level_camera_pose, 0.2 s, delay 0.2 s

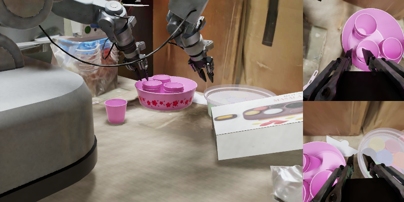R 218 337 1215, 41 82 41, 77 -7 -63, 29. L -31 348 1275, 34 86 38, 87 -14 -47, 29. Camera 451, 0 33 94, 100 0 0
R555584554541582541577493437029 L492587569534586538587486453029

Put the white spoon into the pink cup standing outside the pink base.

R555584554541582541577493437030 L491584569534586538587487452030
